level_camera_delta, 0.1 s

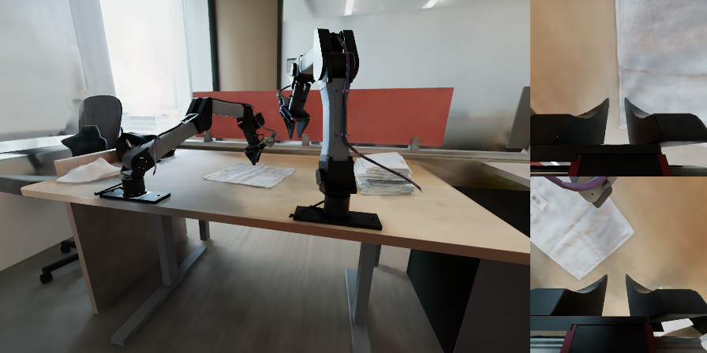R 118 98 958, -17 88 45, 90 -5 43, 37. L -45 251 1153, 40 91 6, -40 23 -88, 30. Camera 274, 0 27 96, 100 0 0

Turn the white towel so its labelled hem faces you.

R500500500500500500501 L498508493497500503499
